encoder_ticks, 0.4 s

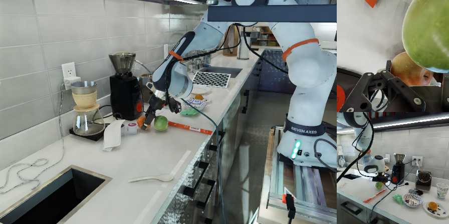R joints -21 38 28 -121 35 183 -66, 664 56 20, 44 24 -86, -47 88 1, 71. Camera 113 935 491, 40 -84 -36, -90 -43 0
1811,2484,2367,675,2444,4133,1302,71

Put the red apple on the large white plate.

1894,2287,2252,582,2483,4104,1455,31
